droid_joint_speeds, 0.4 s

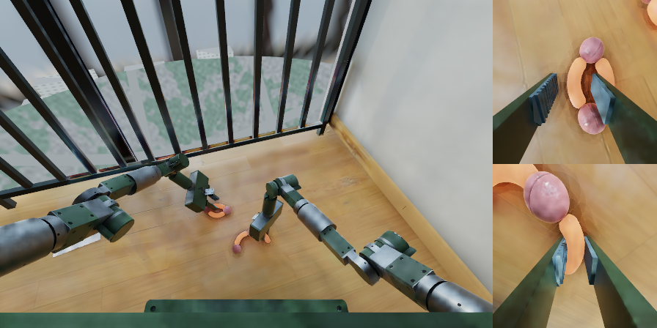R joints 135 -101 -124 -29 22 79 -26, 521 -71 21, -12 4 -99, 78 -62 -12, 20. L joints -133 -99 128 -12 -65 50 96, 659 135 35, 0 -53 -85, -100 0 0, 42. Torso joints 202. Base. Camera 143 2 935, 63 0 -77, 0 -100 0

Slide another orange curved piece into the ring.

[-0.01, 0.02, 0.00, -0.10, 0.00, 0.08, 0.02, 0.95, 0.00, -0.01, -0.01, 0.00, 0.02, 0.00, -0.02, 0.53, -0.020, 0.000, 0.000, 0.000]
